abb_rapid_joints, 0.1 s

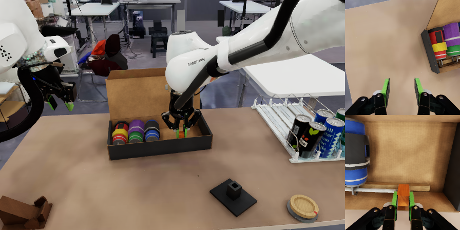R joints 16 26 22 -97 -11 121 36, 546 -34 65, 0 0 -100, 10 -100 0, 22. L joints -52 -23 42 -136 21 136 -12, 528 336 202, 33 -7 -94, -19 -98 0, 45. Camera -149 53 564, 85 -7 -52, -8 -100 0
T_ROB_R: MoveAbsJ [15.6,26.1,22.2,-96.6,-10.8,120.6,35.6], vmax, fine, tool0;
T_ROB_R: g_MoveTo 22.1;
T_ROB_L: MoveAbsJ [-52.0,-23.1,41.8,-135.6,21.4,136.3,-12.3], vmax, fine, tool0;
T_ROB_L: g_MoveTo 45.1;

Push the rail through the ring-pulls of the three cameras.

T_ROB_R: MoveAbsJ [16.8,27.8,22.3,-94.1,-10.7,119.2,36.9], vmax, fine, tool0;
T_ROB_R: g_MoveTo 0.0;
T_ROB_L: g_MoveTo 45.0;
